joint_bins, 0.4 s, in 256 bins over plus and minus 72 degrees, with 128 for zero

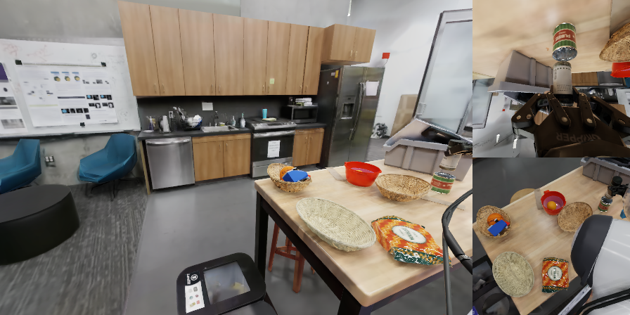R joints -52 12 -19 -118 91 140 -114, 323 -621 169, 75 -36 -55, 44 90 2, 48. Camera 63 500 414, 85 -42 -33, -45 -89 -1

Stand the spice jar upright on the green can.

129 129 127 128 129 128 127 24
